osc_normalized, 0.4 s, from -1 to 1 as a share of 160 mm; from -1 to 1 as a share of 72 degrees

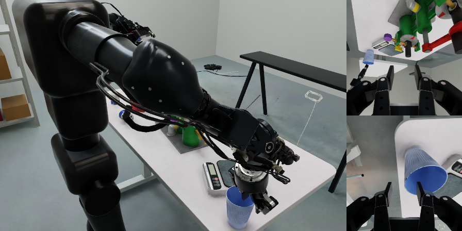R 279 -530 121, 34 10 -93, 1 99 11, 46. L 339 39 272, 31 -64 -71, 90 43 1, 39. Camera -171 -833 652, 48 73 -48, 84 -55 0

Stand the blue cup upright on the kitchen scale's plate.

[0.012, 0.009, -0.094, -0.003, -0.004, 0.000, 1.00, 0.000, 0.000, 0.000, 0.000, 0.000, 0.000, 0.13]
